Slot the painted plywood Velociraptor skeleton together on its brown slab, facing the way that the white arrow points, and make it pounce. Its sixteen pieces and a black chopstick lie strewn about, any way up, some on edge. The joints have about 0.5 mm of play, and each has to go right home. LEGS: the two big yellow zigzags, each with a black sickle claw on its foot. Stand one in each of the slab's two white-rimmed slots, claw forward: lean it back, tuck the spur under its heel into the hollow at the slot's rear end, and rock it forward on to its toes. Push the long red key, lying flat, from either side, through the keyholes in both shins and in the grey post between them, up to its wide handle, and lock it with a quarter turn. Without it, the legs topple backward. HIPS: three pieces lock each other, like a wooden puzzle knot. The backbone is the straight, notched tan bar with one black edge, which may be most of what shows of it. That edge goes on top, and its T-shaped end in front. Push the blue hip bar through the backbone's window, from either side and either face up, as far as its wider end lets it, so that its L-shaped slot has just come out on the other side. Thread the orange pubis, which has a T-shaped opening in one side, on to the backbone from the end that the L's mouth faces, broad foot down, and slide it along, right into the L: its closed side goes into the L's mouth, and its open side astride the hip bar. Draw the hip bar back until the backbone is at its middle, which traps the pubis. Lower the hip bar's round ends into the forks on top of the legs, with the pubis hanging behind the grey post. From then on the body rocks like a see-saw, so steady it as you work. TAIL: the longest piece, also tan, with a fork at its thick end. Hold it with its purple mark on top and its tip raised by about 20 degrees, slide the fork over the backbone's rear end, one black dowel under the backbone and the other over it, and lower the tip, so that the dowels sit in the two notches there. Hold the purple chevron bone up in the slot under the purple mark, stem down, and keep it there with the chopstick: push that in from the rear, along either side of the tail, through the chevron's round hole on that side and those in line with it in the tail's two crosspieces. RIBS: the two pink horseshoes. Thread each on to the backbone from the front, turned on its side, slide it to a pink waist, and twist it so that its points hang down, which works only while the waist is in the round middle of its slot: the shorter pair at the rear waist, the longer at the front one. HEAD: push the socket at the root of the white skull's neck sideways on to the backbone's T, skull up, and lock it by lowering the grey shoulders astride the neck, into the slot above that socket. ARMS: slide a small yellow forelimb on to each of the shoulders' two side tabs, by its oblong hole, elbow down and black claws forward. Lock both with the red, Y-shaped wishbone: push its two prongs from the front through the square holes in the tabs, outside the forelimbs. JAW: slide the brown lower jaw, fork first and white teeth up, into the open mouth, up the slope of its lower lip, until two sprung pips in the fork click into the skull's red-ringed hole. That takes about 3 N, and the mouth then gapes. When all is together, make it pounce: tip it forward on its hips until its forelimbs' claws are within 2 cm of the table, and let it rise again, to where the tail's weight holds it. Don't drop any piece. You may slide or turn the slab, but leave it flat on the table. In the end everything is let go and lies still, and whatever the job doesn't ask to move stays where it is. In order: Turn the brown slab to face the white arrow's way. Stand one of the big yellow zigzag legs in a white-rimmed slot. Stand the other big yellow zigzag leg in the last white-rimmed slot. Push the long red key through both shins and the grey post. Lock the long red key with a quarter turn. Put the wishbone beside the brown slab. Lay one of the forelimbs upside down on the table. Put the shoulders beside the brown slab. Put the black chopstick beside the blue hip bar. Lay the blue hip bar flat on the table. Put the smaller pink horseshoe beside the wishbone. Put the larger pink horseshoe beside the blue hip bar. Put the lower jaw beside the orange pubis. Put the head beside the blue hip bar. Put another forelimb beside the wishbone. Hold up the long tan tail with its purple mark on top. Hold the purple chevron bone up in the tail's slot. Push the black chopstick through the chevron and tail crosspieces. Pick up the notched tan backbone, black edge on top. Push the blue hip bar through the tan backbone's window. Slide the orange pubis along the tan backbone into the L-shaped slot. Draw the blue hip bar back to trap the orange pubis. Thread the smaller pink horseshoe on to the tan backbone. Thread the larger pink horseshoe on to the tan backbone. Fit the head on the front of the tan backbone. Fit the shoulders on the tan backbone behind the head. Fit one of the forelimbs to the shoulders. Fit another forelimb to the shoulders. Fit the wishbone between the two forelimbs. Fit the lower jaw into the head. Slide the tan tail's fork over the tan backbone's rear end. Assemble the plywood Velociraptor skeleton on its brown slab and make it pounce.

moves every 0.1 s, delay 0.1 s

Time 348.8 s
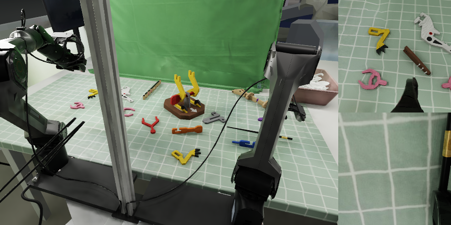C533 R594630410499600497465497406005 L411579455516567572598499480042

R514491488503525498496
R514491488503525498496
R513491488503525497496
R513491488503525497496
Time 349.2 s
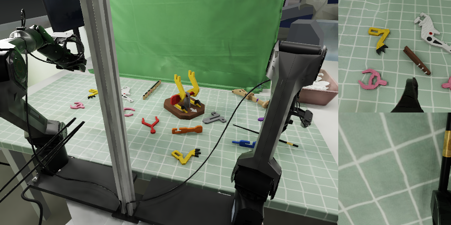C533 R596630405499600497441497419005 L411579455516567572598499480042

R513492487503525497496
R513492487503525498496
R512492487503525498496
R511492488503523497496
